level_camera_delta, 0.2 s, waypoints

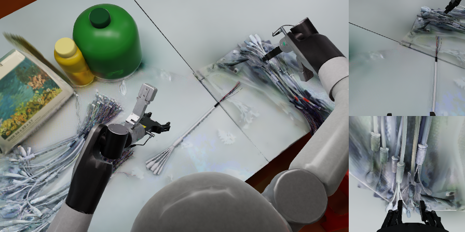R 376 1007 626, -14 95 26, -81 5 -58, 31. L -57 957 337, 42 75 51, 85 -12 -51, 69. Camera 1091, 0 94 35, 100 0 0

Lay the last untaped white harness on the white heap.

R500500500500500500501 L545524477493516512500
